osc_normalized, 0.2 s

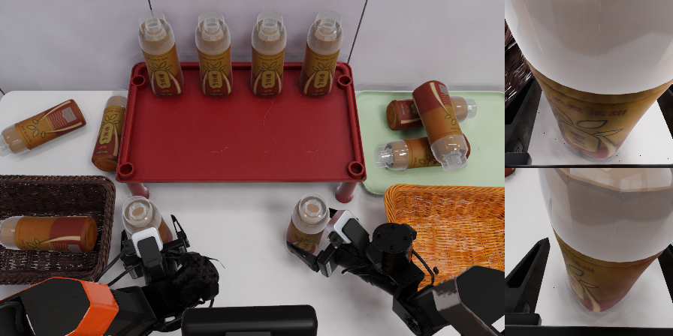R 277 -111 81, 60 71 -35, 76 -65 0, 87. L 285 180 67, 89 32 -32, 34 -94 0, 87. Camera -3 -1 862, 46 -1 -89, -1 -100 1

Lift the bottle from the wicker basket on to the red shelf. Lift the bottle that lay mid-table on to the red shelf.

[0.005, -0.009, 0.056, 0.022, -0.022, -0.166, -0.82, -0.151, -0.056, 0.003, -0.182, 0.057, -0.145, -0.83]
